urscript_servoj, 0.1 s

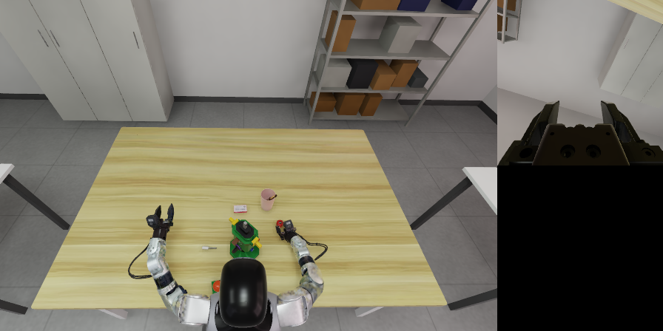R joints -37 -40 45 44 54 1 16, 408 -184 31, 81 32 -50, -37 93 1, 47. L joints -19 30 40 -9 -42 42 -16, 369 318 264, 100 1 9, 2 94 -33, 49. Camera -130 5 1116, 65 -2 -76, 0 -100 3
servoj([-0.6478, -0.6895, 0.7767, 0.7597, 0.9359, 0.0191, 0.2744]) # right
rq_move(114) # right
servoj([-0.3275, 0.5317, 0.6992, -0.1647, -0.7342, 0.7280, -0.2751]) # left
rq_move(105) # left

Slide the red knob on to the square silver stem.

servoj([-0.7013, -0.6129, 0.7841, 0.9291, 0.9087, -0.0285, 0.3293]) # right
rq_move(116) # right
rq_move(108) # left
